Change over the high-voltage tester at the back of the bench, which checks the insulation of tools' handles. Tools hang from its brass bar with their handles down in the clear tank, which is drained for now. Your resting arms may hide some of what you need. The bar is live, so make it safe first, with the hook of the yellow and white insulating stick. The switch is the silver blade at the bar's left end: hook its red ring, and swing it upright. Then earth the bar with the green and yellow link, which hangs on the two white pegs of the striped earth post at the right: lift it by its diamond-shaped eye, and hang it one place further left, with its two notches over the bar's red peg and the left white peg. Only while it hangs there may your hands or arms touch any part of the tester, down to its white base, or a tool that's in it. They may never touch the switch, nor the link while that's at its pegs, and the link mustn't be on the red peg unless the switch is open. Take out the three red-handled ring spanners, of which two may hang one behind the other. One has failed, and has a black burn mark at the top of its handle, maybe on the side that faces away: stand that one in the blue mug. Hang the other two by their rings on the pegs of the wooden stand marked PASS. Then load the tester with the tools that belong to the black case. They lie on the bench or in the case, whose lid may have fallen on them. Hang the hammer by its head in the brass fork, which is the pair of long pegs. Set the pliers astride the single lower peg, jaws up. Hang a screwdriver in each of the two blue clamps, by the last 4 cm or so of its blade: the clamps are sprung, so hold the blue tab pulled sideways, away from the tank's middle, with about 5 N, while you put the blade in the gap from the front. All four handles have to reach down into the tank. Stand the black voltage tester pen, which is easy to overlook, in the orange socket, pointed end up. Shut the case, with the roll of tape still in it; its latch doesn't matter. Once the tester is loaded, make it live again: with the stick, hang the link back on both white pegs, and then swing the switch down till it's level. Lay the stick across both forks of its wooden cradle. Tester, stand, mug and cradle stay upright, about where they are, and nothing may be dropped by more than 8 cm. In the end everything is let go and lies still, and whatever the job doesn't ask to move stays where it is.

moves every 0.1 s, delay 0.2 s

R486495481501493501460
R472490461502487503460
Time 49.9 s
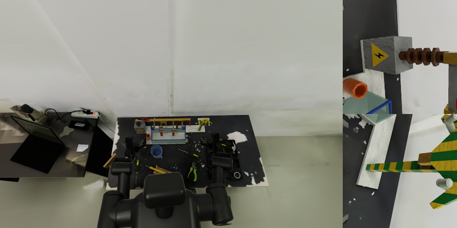C562 R570799360474557578595500531107e566763232 L434799354509558581600497491107e429766227

R468493450502485503460
R468495449502485503468e525479452
R468499449502485503480e530475454
R468505447501484502490
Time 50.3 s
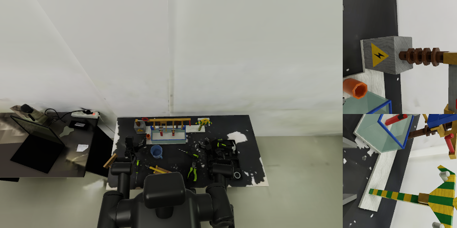C562 R557794344456552574587503549057e569759220 L434799354509558581600497491107e429766227

R465509447502484504500
R465509448503484504500
R466511447502485504500e516475473
R466511448502485504500e519475478
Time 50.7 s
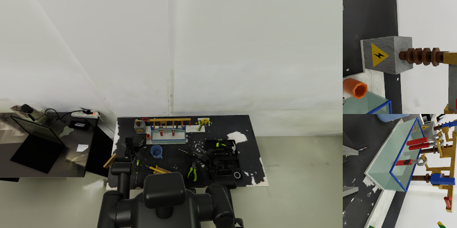C562 R544795324438546564573503568047e576750205 L434799354509558581600497491107e429766227

R466514447503484505500
R465515448503485506500
R468519450503486505500
R468520451504486505500e505496499
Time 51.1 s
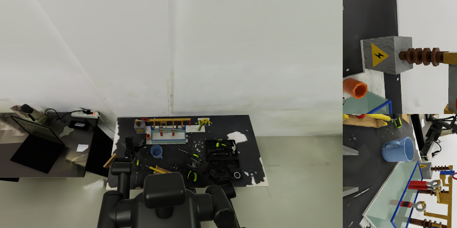C562 R528799301421536550554503584047e580744198 L434799354509558581600497491107e429766227

R471521456504487505500e506500504
R474521461503488504500
R481516472502492503500
R486511481502494503500
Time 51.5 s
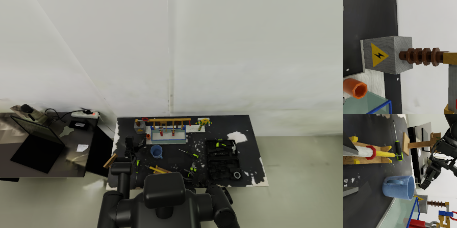C562 R519806286412528538540500592047e581743197 L434799354509558581600497491107e429766227

R492506490501497502500
R497503497
hold
hold
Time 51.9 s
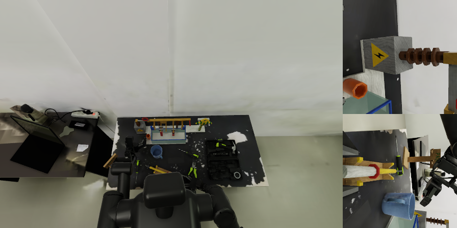C562 R515809281410526534535500594047e580745199 L434799354509558581600497491107e429766227

hold
R494507502
R491513504
R490513506
R493510505500499500500
R493507504e504505510
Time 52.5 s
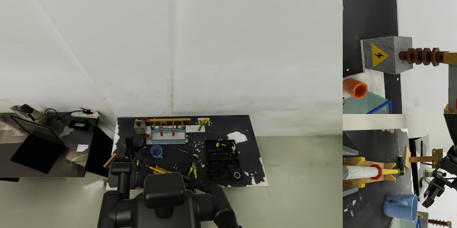C562 R512813282409526534535500594047e578747202 L434799354509558581600497491107e429766227

R494505503e506503509
R494504502
R494504502
R494504503
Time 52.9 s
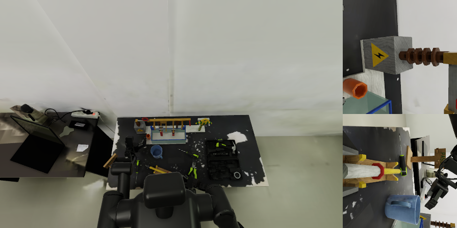C562 R510815283409526533534500594047e578749204 L434799354509558581600497491107e429766227

R494504503
R497503502
R499502500e506500504
Re506499503
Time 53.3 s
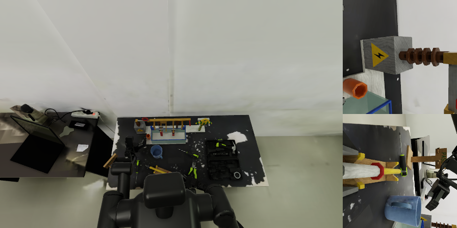C562 R508816284409525534535500594047e578750205 L434799354509558581600497491107e429766227

hold
hold
hold
R500500500500500500460
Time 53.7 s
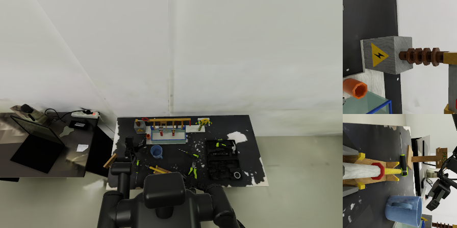C562 R508816284409526533534500594047e579750206 L434799354509558581600497491107e429766227

R500500500500500500460
R500500500500500500465
R500500500500500500479
R500500500500500500479
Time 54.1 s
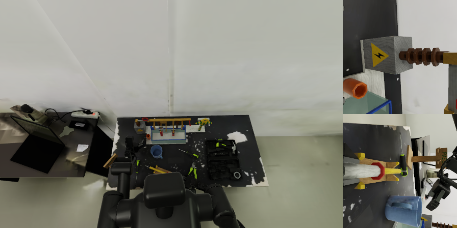C562 R508816284409526533535500594022e579750206 L434799354509558581600497491107e429766227

R500500500500500500479
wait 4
R500482501
R500464501
R496453507502505501490
R492455512503510503490
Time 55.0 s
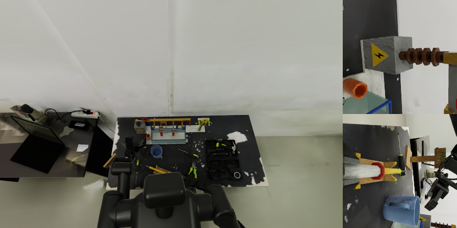C562 R508810285409526533534500594022e579748203 L434799354509558581600497491107e429766227

R485455519505515505490
R483457525505518505490
R479460529505519506490e481499490
R476462531505518507490e484505498
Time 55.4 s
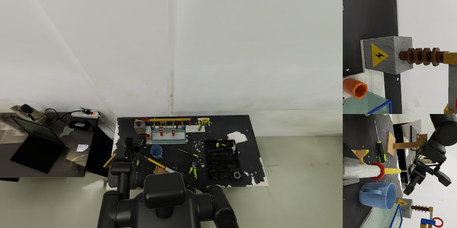C562 R503792293417519552553497585022e575744195 L434799354509558581600497491107e429766227

R472465532506517507490
R472465536507518507490
R472470538506518508490e471518513
R472474539506518508490e475521522
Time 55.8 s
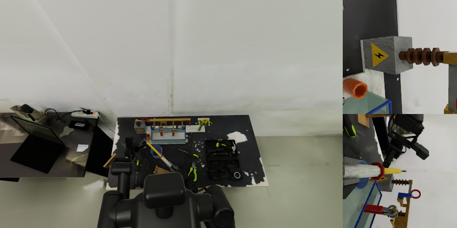C562 R493779306433507574574496567022e565747195 L434799354509558581600497491107e429766227

R469489531505515505490
R470500526504515505490
R477512511501511503490e484513520
R481517497498507500490e498508513
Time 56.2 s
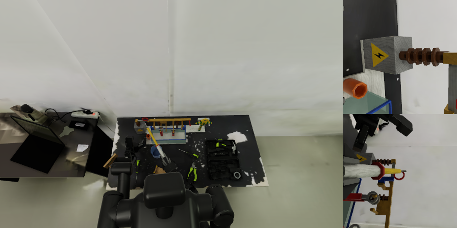C562 R481774320456496590590500544022e553753201 L434799354509558581600497491107e429766227

R486517491497503498490
R489512493498502499490
R496506498e505504506
R498501499e508504506
